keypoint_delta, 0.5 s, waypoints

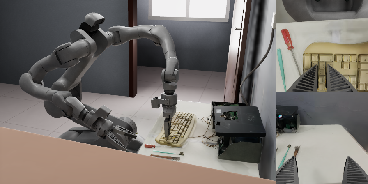R -38 698 1221, 85 43 -30, -33 0 -94, 119. L 164 782 1469, 0 100 0, 34 0 94, 20. Base. Camera 831, 0 34 94, 100 0 0

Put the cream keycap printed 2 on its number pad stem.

R500499500500501500500501500 L510445505501499503497499495 B500500499
